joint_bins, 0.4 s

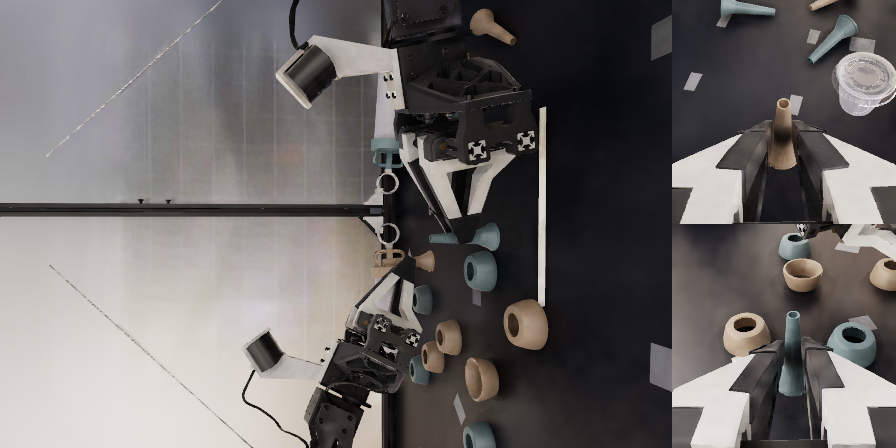R joints 4 29 45 22 -62 -7, 33 15 54, 25 95 -21, 97 -25 1, 9. L joints 26 13 54 15 -41 -7, 156 60 62, 23 -87 -44, -97 -26 1, 9. Camera -311 7 198, 99 2 -14, -14 0 -99

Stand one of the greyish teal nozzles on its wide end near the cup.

129 128 128 129 128 128 0 128 128 128 127 128 128 0
